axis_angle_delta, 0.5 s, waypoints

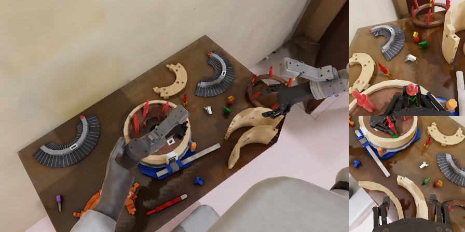R 257 -429 250, 53 42 -74, 67 -74 7, 72. L 416 -237 133, 13 -86 -49, -98 -5 -18, 13. Camera 130 48 901, 37 -31 -88, -65 -76 0

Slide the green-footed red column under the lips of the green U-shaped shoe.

right position: 0.0 0.0 0.0; gripper: 7.2
left position: -0.4 0.2 -0.1; rotation: 0.07 0.55 -0.83 0.4; gripper: 0.0
